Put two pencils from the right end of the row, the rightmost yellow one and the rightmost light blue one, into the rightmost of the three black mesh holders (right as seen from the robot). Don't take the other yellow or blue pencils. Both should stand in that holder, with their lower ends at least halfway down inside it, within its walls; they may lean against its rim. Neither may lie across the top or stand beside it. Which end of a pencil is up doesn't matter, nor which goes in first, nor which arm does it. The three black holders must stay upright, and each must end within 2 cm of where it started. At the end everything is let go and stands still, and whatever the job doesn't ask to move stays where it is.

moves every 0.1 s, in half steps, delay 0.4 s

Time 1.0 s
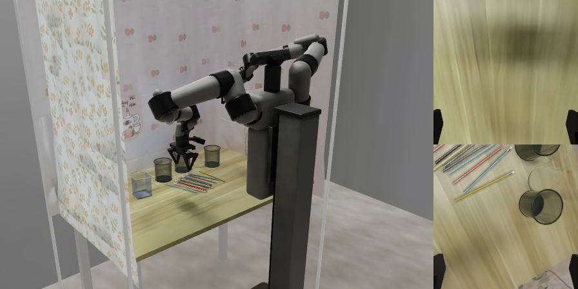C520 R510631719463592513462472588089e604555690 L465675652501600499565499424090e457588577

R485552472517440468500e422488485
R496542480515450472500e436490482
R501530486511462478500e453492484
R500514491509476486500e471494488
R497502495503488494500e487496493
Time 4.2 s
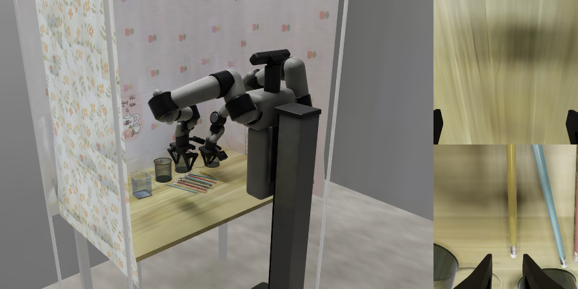C520 R490707731486598517428501431022e547593700 L465675652501600499565499424090e457588577

R500498504
R498498505
R499498503
hold
hold
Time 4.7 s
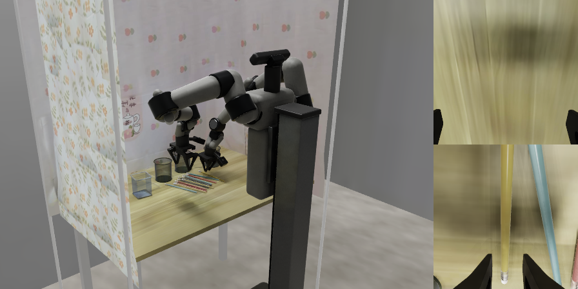C520 R489713729485598515431501427022e546599700 L465675652501600499565499424090e457588577

hold
hold
hold
R496506502498502501500
R495510503
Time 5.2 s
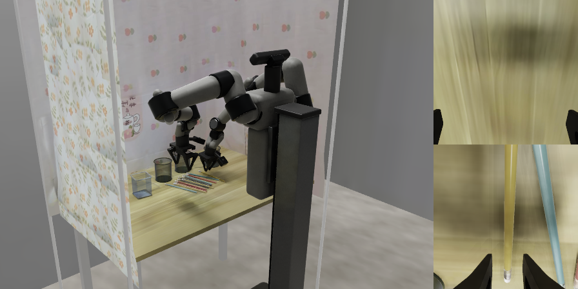C520 R489713730485598515431501428022e546600700 L465675652501600499565499424090e457588577

R498514501498502501500
R497516490
R493516490
R493512495
R496514493
R498516492
R497514490
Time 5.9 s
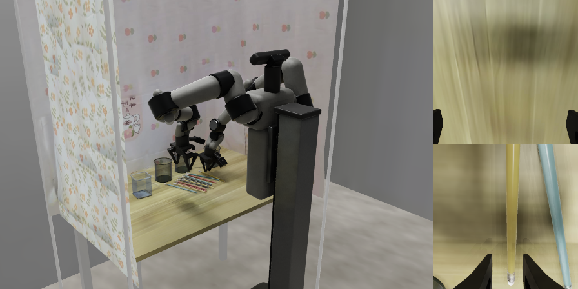C520 R488715731484598515429500430022e545602699 L465675652501600499565499424090e457588577

R497512490
R495510491
R498512492
R498512492
R498512492
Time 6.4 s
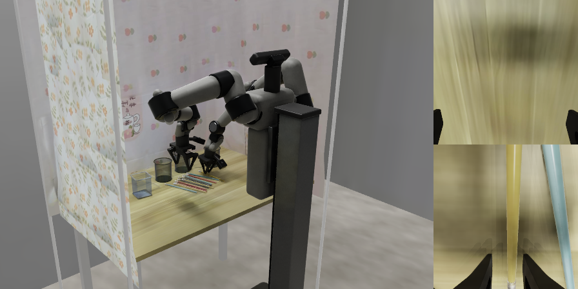C520 R488718731484598515429500430022e544604699 L465675652501600499565499424090e457588577

R498510492
R500500500500500500500
R500500500
hold
hold
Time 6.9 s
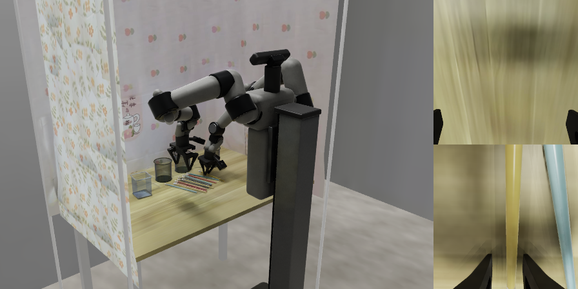C520 R488719732485598515429500429022e544606698 L465675652501600499565499424090e457588577

R497502499500500500478
R497504499500500500478
R499504498500500500492
R499504494500498500495
R507490496500498500495
R514474501500500500495
